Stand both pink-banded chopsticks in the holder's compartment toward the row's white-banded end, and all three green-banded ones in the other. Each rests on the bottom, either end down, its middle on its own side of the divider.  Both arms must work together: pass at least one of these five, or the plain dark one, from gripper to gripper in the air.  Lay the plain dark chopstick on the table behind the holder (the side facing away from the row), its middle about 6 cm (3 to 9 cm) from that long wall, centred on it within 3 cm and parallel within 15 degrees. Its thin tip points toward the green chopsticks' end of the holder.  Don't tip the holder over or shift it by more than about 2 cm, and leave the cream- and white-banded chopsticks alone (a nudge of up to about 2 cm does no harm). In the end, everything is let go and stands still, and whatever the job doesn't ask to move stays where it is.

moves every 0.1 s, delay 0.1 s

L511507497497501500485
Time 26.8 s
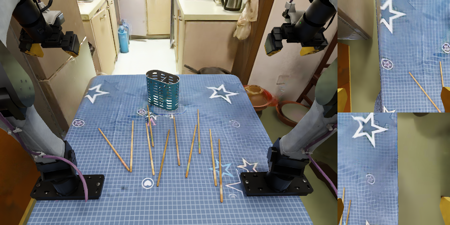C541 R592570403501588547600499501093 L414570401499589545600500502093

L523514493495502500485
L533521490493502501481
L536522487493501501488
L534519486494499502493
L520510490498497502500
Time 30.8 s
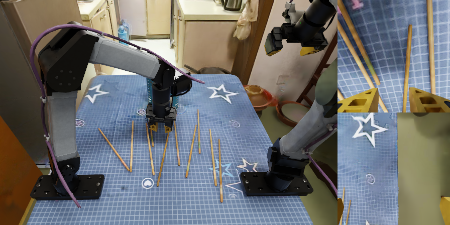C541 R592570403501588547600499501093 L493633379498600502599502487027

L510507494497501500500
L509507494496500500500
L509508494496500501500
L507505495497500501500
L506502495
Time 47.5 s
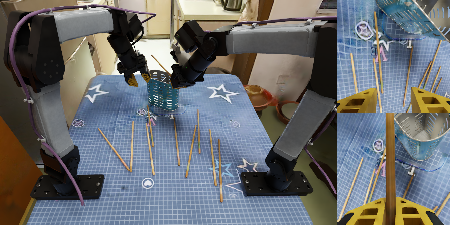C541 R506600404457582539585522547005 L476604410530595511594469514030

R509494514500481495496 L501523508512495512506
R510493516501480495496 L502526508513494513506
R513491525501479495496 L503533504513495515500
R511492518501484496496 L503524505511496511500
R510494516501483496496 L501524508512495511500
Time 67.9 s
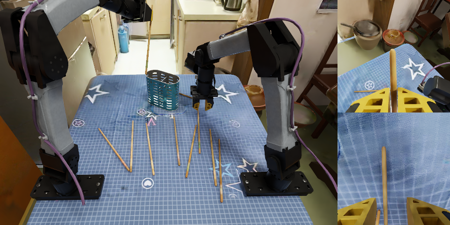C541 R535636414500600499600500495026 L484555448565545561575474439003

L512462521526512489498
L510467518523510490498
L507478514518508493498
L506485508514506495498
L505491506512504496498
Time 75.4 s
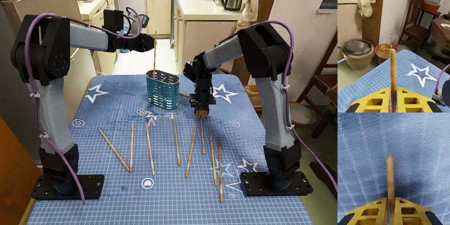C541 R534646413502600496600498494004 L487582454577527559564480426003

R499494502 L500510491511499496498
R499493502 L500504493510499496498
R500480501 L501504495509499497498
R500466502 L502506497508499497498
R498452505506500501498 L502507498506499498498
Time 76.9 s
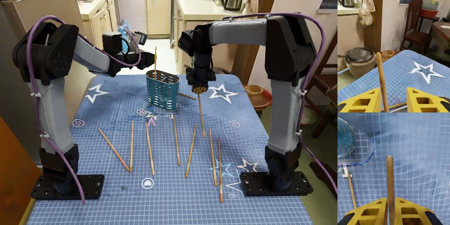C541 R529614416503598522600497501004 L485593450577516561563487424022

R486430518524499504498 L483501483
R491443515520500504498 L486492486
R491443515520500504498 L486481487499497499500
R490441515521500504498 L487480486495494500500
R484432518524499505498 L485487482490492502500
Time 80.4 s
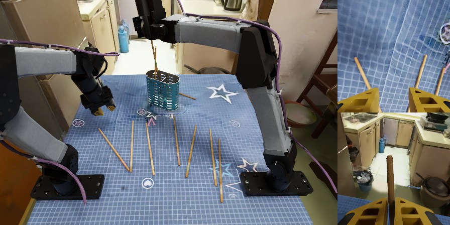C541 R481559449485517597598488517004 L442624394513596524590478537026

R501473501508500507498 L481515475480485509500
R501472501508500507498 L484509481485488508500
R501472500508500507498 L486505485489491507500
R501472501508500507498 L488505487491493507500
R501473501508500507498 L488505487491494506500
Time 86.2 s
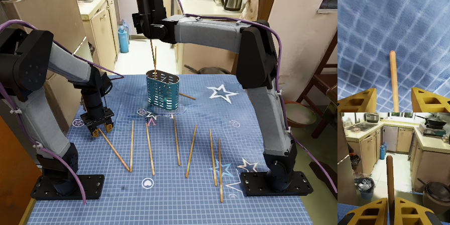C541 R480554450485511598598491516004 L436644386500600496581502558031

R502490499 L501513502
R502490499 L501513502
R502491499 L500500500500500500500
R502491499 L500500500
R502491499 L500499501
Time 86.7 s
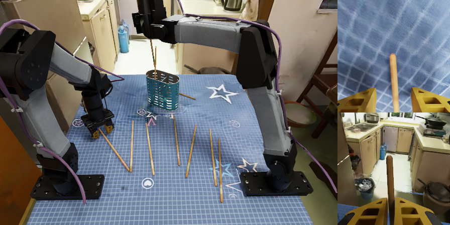C541 R480554450485510598598491516004 L436646386500600496581502558031

R502492499
R502492499
R504507499500500503498 L500500501501500500469
R506522500498500504498 L500500501501500500469
R506523500498500504498 L500500501501500500487
R507528501497500506498
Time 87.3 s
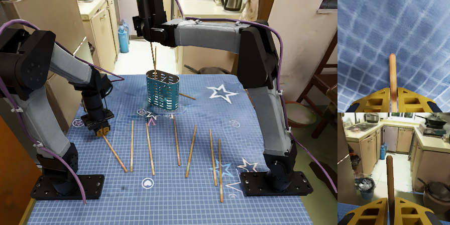C541 R480559450485512598598491516004 L436646386500600496581502558004

R508526501497500509498
R509528501497500509498
R509530501497499510498
R510530502497499511498
R509528502497499511498 L501501501
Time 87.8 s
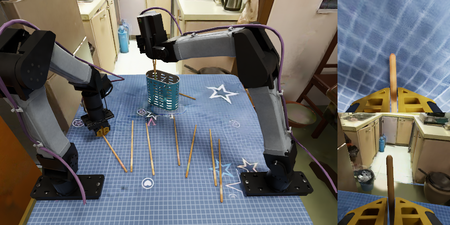C541 R482575450486517598599494515004 L436646386500600496581502558004

R508529502497498512498
R507530502497498512498
R505526502497498510498 L500502501
R504525503497498510498 L500502501
R503527503497498509498 L500503501
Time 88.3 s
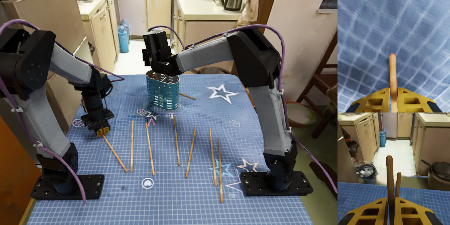C541 R486588450485520597599501515004 L436646386500600496581502558003

R502528502497498507498 L500499501
R502527503496498505498 L500496501
R500521503497498504520 L502482502
R499520503497498503520 L503469502
R500521502497498501514 L506455505504503499498
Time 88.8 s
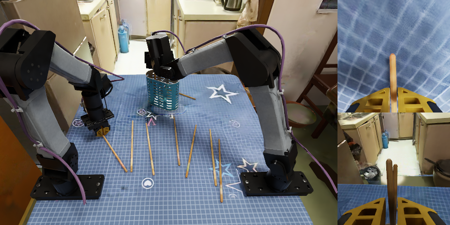C541 R487591450484519597599508515014 L436645386500600496581502559003

R500522502496498500500 L509448507508506499498
R500522502496498500500 L510454503507508499498
R502517492495498500500 L512457502508511499498
R505513482495499500500 L514457503509514499498
R507510478495499500500 L514460504510514499498
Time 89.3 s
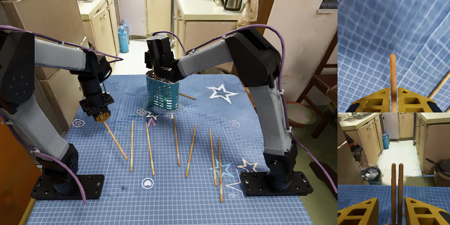C541 R487592449484519597599509515022 L439629390502600507584494554003

R509499472491500501500 L516457508512515499498
R511490468487501502500 L518457510513515499498
R515492467483503501500 L519458511513515499498
R520503467480504499506 L521456513514515498498
R523512467478505498506 L522455515515515498498
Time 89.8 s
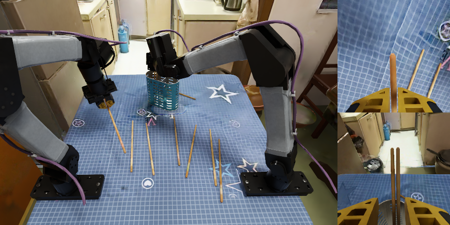C541 R489590440482528594598512515023 L445615394506598521591486540003

R523516467477505497500 L523455516515515498498
R524514466477505498500 L525455516516515498498
R524512465478505498500 L526454517516515498498
R524513463477504499500 L527453518516515498498
R524516462477504499505 L528452520517515498498
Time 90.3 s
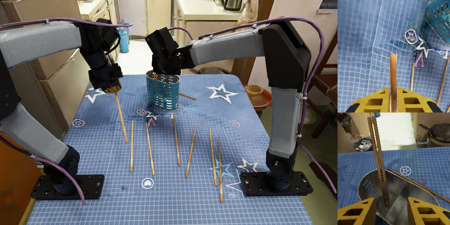C541 R496594430488549586599512506027 L454601400513593535595479523003

R525518462476504499505 L528455520517515499498
R525519462476504499500 L529458521516515499498
R520514470481503499500 L523470517512511499498
R521514470482503499500 L525470520513511499498
R522515469481503500500 L528467522515512498498
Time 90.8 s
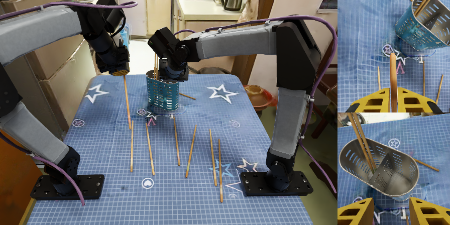C541 R503599420492567574599512500031 L462588405520587546597475506003

R525518466479504500500 L534458527518514497498
R523515471482503499500 L528464523516512497498
R526521471481504498500 L529463524516512497498
R529527469479504497500 L532462524517513497498
R533531466476505496500 L538457528519514496498
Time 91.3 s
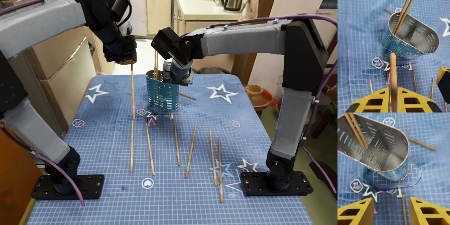C541 R506602413491577563599514496031 L469579411525581552596475492003

R535534464475505495506 L540454529521516495498
R534535463474505496506 L541453529521516495498
R534534463474505496500 L541454528521516495498
R533535464473505496500 L544454527521517494498
R532535464473506496500 L545454526522518494498
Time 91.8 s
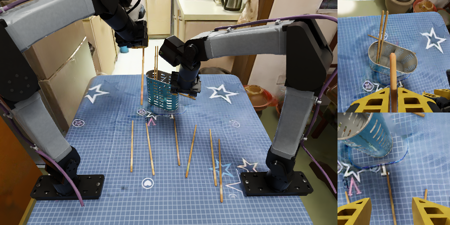C541 R514612405494589545599511490036 L479569420534572561594477475003

R530533465474505496500 L542456524521518494498
R529536465472505496500 L545455524522519493498
R528539466470505495500 L547454524523521492498
R526537468472505495500 L544457520521519493498
R524547468473504493500 L544457519522520493498
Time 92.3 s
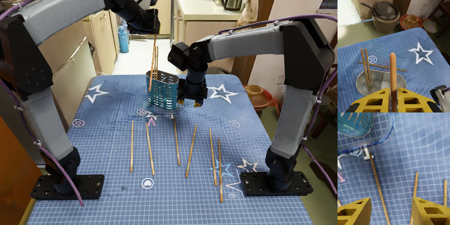C541 R519619400493596526598511483036 L490560429544560566589481458003

R523555466473503493500 L545456518523521492498
R521551469476503493500 L541458515522519492498
R517536475481503494500 L543459516524521492498
R512520481487502496500 L543460516525522492498
R510513484490501497500 L537462513522519492498
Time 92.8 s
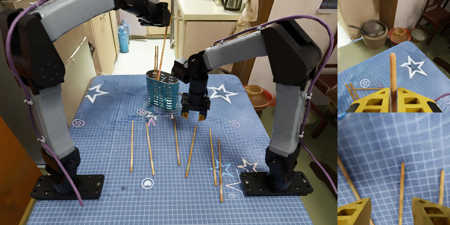C541 R523632395498600508598504479036 L500555436556549567580487442003

R511512484490501496500 L535464512522519492498
R512512483490501496500 L532465510522518492498
R513512483490501496500 L528466509521516492498
R513512483490501495500 L523473506517512493498
R513512483490501495500 L519479504514509494498
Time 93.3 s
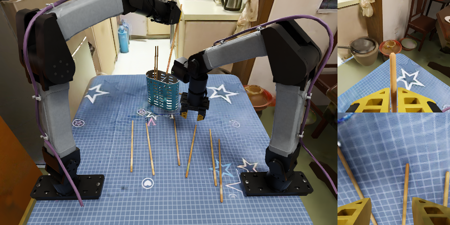C541 R522632395496600509598506479036 L509552440568538563570493429003

R514512483490501495500 L516483503512508494498
R514512483490501495500 L515489503510507495498
R514512483490501495500 L514496503508506496498
R514512483490501495500 L514499503507506497498
R514512483490501495500 L514499503507506497498
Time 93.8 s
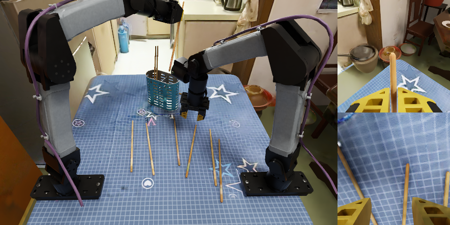C541 R523632395496600509598506479036 L511551442570533564569496427003

R513511484490501495500 L514497503507506496498
R511509486492501495500 L513495502507506496498
R508506488494500496500 L512493501507506497498
R507503490495500497500 L512491501507506497498
R506503491496500497500 L512491500507506497498
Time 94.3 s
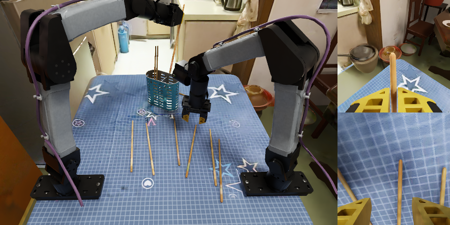C541 R524635393498600504597503478036 L511553442570533564568496427003

R506502492496500497500 L512491500507506497498
R506502492496500497500 L512491500507506496498
R506502492496500497500 L512491500506506496498
R506502492496500497500 L511491500506506497498
R506502493496500497500 L511491500506506497498
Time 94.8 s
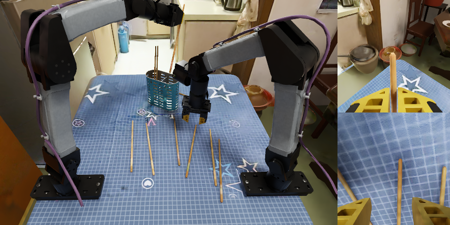C541 R524635393498600503597503478036 L511553442570533564568496427003

R506502493497500497500 L511491500506506497498
R505502494497500497500 L511491500506506497498
R505502495497500498500 L512491500506506497498
R504502495498500498500 L511491500506506497498
R504502495498500498500 L510491500506505497498
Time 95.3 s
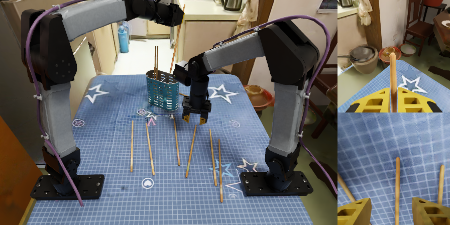C541 R525635392498600502597502478036 L512553443570533563568496426003

R504502495498500498500 L509489499506504497498
R504502496498500498500 L508489499506504497498
R504501496 L508490499505504497498
R504501496 L508490499505504497498
R504501496 L508490499505504497498
R504502496 L508490499505504497498
R504501496 L508490499505504497498
R503501496 L508490499505504497498
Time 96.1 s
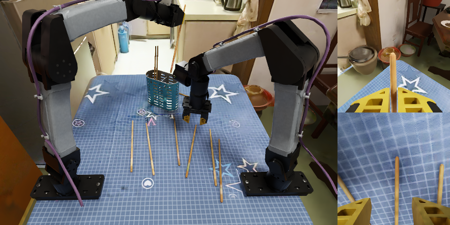C541 R525635392499600502597502478037 L512553443571532563567497426003

R503501496 L507491499505503497498
R503501497 L505494499503502498498
R503501497 L504497499
R503501497 L503500499
R503501497 L503501499
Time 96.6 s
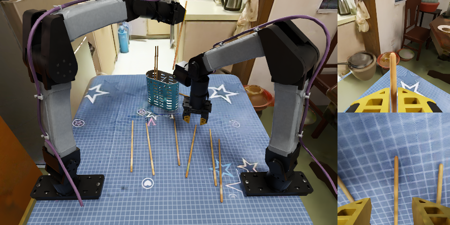C541 R525635392499600501597501478037 L514551443573528562565498424003

R503501497 L503501499
R502501497 L503501499
R502501498 L502501499
L502500499
L502501499
L502501499
R500504499 L502501499
R499507498 L502501499
R498509497 L502501499
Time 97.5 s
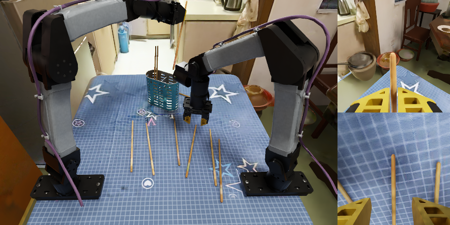C541 R526635391500600500597500478037 L514551443573527562565498424003

R496509499500501500500 L502501499
R494509501 L502501499
R492507503
R491507503503501502500
R491507504503501503500
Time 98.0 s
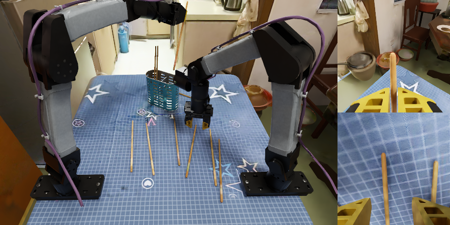C541 R528639389503600497597496478037 L514551443574527562565498424003

R490509504503501503500
R491510505503501503500
R490510505503501503500
R490509505504501503500
R490509506504501503500
